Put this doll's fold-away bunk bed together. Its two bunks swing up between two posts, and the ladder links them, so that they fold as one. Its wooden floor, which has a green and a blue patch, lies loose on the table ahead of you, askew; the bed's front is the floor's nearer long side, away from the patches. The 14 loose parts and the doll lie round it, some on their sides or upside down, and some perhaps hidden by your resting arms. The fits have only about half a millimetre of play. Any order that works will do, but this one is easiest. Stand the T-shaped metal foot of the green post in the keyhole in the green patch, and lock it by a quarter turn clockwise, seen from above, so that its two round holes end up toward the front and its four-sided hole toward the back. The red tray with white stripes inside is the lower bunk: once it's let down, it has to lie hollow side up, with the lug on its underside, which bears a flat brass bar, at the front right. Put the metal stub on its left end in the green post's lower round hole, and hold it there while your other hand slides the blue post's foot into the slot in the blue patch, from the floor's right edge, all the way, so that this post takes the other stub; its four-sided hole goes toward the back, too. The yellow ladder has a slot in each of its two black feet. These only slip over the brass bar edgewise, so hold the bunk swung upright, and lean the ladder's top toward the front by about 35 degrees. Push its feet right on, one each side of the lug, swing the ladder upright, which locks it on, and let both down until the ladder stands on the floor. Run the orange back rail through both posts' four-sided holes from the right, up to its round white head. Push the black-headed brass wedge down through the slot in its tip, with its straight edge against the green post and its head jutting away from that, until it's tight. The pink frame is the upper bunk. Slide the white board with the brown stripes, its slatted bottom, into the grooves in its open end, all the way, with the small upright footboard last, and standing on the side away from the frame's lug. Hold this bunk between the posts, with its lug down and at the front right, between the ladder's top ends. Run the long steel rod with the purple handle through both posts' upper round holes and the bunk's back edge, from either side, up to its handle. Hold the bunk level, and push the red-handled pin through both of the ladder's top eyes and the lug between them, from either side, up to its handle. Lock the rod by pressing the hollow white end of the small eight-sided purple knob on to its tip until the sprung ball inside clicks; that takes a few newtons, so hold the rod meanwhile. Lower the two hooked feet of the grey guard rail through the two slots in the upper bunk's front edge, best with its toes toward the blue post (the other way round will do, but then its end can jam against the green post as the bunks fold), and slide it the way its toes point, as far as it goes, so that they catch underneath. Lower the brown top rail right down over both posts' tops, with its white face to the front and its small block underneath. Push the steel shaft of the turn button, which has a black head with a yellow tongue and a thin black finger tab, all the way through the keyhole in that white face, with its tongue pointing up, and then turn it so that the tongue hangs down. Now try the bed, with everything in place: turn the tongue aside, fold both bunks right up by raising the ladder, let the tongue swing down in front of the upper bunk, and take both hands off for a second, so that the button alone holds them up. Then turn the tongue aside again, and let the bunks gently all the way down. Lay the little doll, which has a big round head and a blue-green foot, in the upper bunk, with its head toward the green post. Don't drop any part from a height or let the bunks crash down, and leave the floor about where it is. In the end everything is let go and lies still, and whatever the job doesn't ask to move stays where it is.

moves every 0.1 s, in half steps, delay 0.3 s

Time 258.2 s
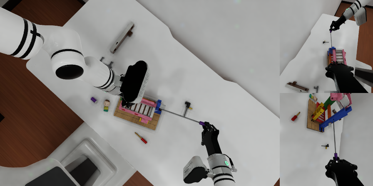C583 R563681244504570572523430567013e541589148 L498661266537592487468500405007e438539280

hold
hold
hold
hold
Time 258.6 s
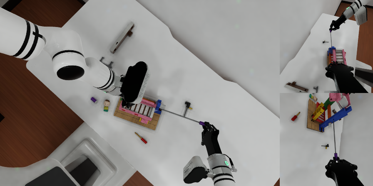C583 R563681244504570572523430567013e541589148 L499662266537592487468500405007e438540280

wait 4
L500504500
L500508500
L498514499
L498516499
L498522499
L500524500
L499516498
L499512498
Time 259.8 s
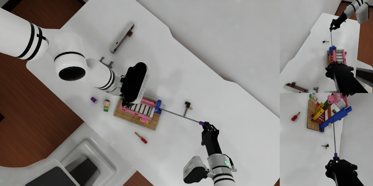C583 R563681244504570572523430567013e541589148 L499665266537592488468500405007e439542281

L501514498
L498514499
L499514498
L500514500
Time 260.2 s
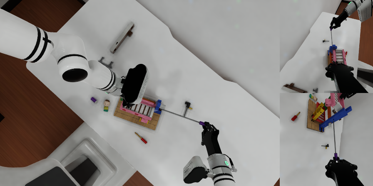C583 R563681244504570572523430567013e541589148 L499668266537592488468500405007e440545281

L500510500
L501506498
L501504496
L499502498
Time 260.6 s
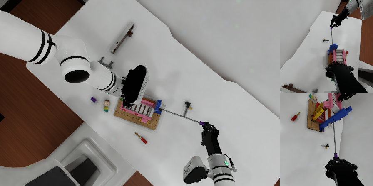C583 R563681244504570572523430567013e541589148 L498671267537592488468500405007e440547281

hold
hold
hold
hold
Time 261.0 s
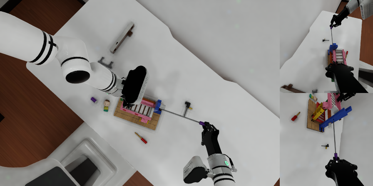C583 R563681244504570572523430567013e541589148 L498672266537592488468500405007e440548281

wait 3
L502500501
L502502501
L500504500
L499506498
L501506498
L501504498
L501504498
L501506498
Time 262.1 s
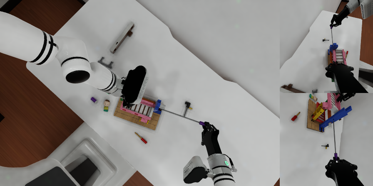C583 R563681244504570572523430567013e541589148 L498672267537592488468500405007e440549281

L500508500
L500510500
L501510498
L501508498
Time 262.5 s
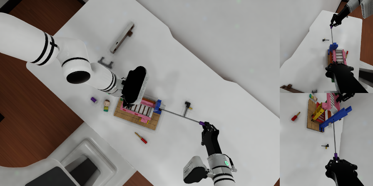C583 R563681244504570572523430567013e541589148 L498673266537592488468500405007e440549281

L500506500
L502504501
hold
hold
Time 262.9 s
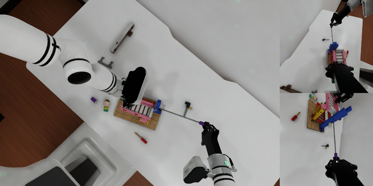C583 R563681244504570572523430567013e541589148 L498675267537592488468500405007e441551282

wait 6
L500502500
L500506500
L500510500
L500512500
L500508500
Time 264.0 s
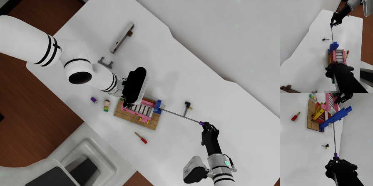C583 R563681244504570572523430567013e541589148 L498675267537592487468500405007e441552282

L500506500
hold
hold
hold
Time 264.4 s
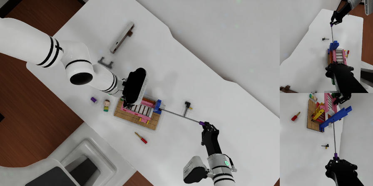C583 R563681244504570572523430567013e541589148 L498677266537592487468500405007e441553282

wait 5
R498500501502500499490
R495498503505500497490
R491500504507500498490
R491500504507500498490
R492502500504500499490
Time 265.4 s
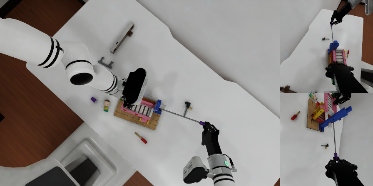C583 R563681245504569573522429566012e541590148 L498677266537592487468500405007e441554282

R494502500504500499490
hold
hold
hold
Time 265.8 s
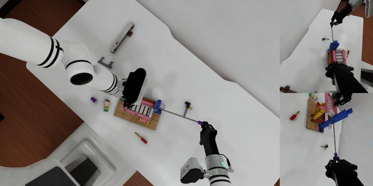C583 R562681245505566575521426564013e539592145 L498677266537592487468500405007e441554282

hold
hold
hold
hold
hold
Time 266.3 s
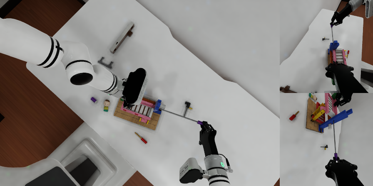C583 R562681245505565576521425563013e538593145 L498677266537592487468500405007e441554282

R499498502
R499498502502502499490
hold
hold
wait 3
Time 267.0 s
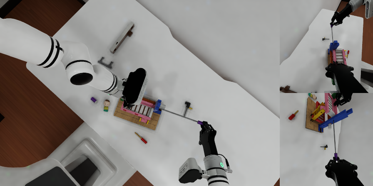C583 R562681245506565576521425562013e538594144 L498677266537592487468500405007e441554282

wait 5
R498500499
R498500501
R498500501
R496502501
R494502500
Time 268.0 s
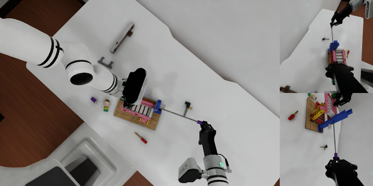C583 R561681245506564576521424562013e538594144 L498677266537592487468500405007e441554282

R494502500
R492502500
R489502501
R485502502
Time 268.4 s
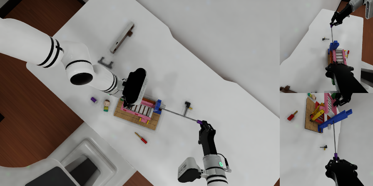C583 R561681246507564577521424562013e538594144 L498677266537592487468500405007e441554282

R484502504
R489502503
R489500503
R487500503
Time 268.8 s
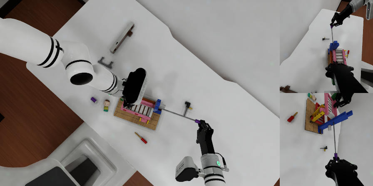C583 R559681246507564577521424562013e538594144 L498677267537592488468500405007e441554282

R489500501
R489500503
R489500501
R489500501
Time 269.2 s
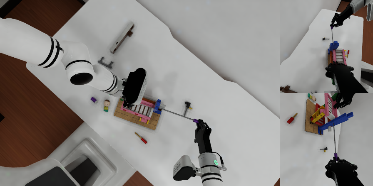C583 R558681247507564576521424562012e538594144 L498677267537592488468500405007e441554282

R489500503
R489500503
R489500501
R491500502
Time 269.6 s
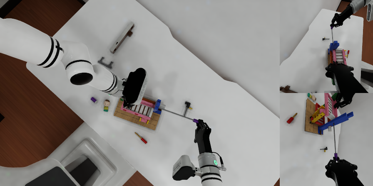C583 R558681247508564576521424562012e538594144 L498677267537592488468500405007e441554282

R491500502
R491500502
R491500502
R493500502
R493500502
R493500502
R493500502
R493500502
R493500502
R493500502
R493500502
R496500501
R498500499501498502490
R502500501
R507502498
R509500498
R509500498
R509500498
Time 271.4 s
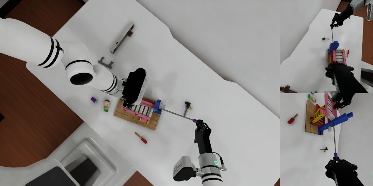C583 R557681247506564577521424562013e538594144 L498677266537592487468500405007e441554282

R509500498
R509500498
R509500498
R509500498
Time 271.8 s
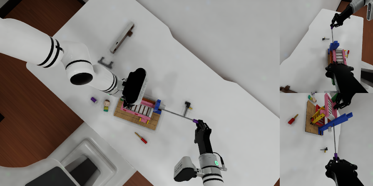C583 R557681247505564577521424562013e538594144 L498677266537592487468500405007e441554282

R509500498
R506500500
R506500500
R504500499
R504500499
R504500499
hold
hold
R502500501
R499500502500498500490
L500498500
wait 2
R496500501 L501500502
R496500501 L500500500
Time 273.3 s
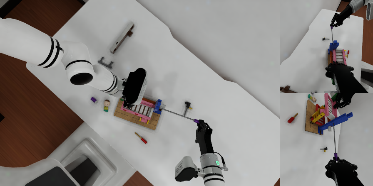C583 R558681247505564577521424562013e538595144 L498677266537592487468500405007e441554282

L500502500
hold
L500502500
R496500501 L500500500
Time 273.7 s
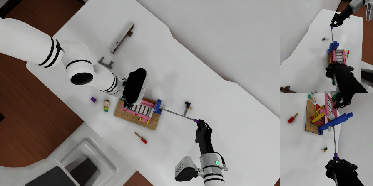C583 R558681247505564577521424562013e538595144 L499677266537592487468500405007e441554282

R496500501 L498498499
hold
L502498501
L501498502
R498500501
L501500502
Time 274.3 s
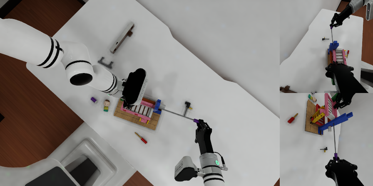C583 R558681247505564577521424562013e538595144 L498677266537592487468500405007e441553282

hold
L500502500
hold
R498500501
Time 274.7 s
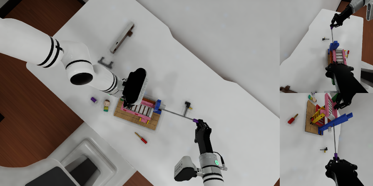C583 R557681247505564577521424562013e538595144 L499677266537592487468500405007e441553282

L499502498
hold
L498500499
hold
hold
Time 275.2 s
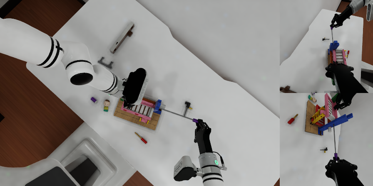C583 R557681247505564577521424562013e538595144 L499677266537592487468500405007e441554282

R498500501
hold
hold
hold
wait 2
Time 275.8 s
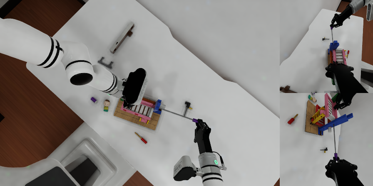C583 R557681247505564577521424562012e538595144 L498677266537592487468500405007e441554282

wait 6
R493500502
R489500503
R482500505
R478500506
R471500509
R466500510
R464498511
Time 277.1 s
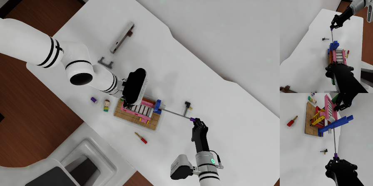C583 R554681248505564577521424562012e538595144 L498677266537592487468500405007e441553282

R468498512
R481500507
R484500506
R482500505
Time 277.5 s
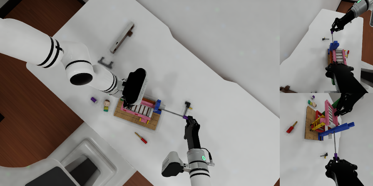C583 R547681250505564577521424562012e538594145 L498677266537592487468500405007e441553282

R482500505
R491500504
R491500504
R487500503
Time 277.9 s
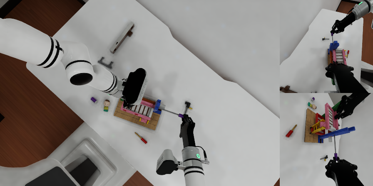C583 R543681252505564577521424562013e538595146 L498677266537592487468500405007e441553282

R486500505
R491500504
R493500502
hold
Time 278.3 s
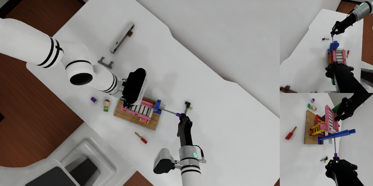C583 R541681252505564577521424562013e538595146 L498677266537592487468500405007e441553282

hold
hold
hold
hold
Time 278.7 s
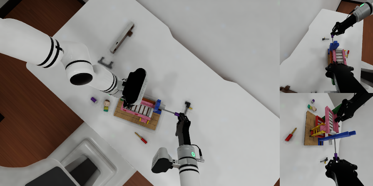C583 R540681253505564577521424562012e538595147 L498677266537592487468500405007e441553282

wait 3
R496500501
R489500503 L500500500498500499494
R481500507
R477500508
R475500508
R475500508
R479500507
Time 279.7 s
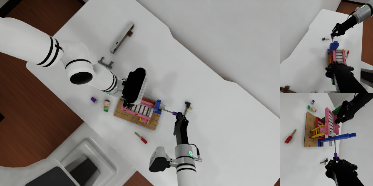C583 R537681254506564577521424562013e538595147 L498677266537592487468500405007e440554282

R486500505
R484500504
R482500505
R484500506
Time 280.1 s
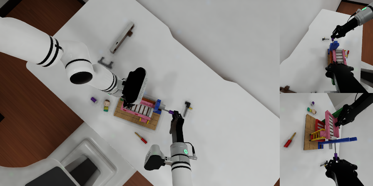C583 R534681255506564577521424562013e538596149 L498677266537592487468500405007e440554282

R486500505
R487500503
R489500501
R491500502
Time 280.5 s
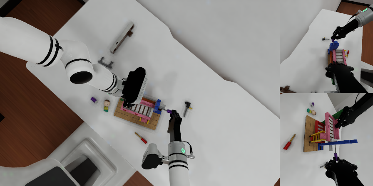C583 R532681256506564577521424562013e537596150 L498677267537592487468499405007e440554282

hold
hold
hold
hold
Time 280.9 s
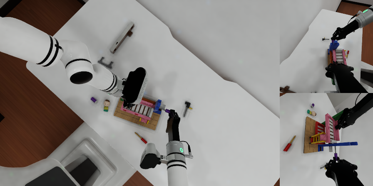C583 R531681256505564577521424562013e537596150 L498677266537592487468499405007e440554282

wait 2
R496500501
R493500502
R493500502
R496500501
R496500501
R496500501
R494500500
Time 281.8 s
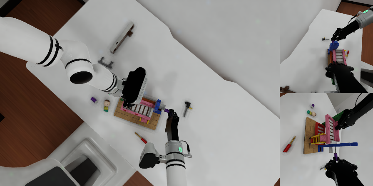C583 R530681256505564577521424562013e537596150 L498677266537592487468499405007e440554282

R493500502
R495500503
R496500501
R491500502
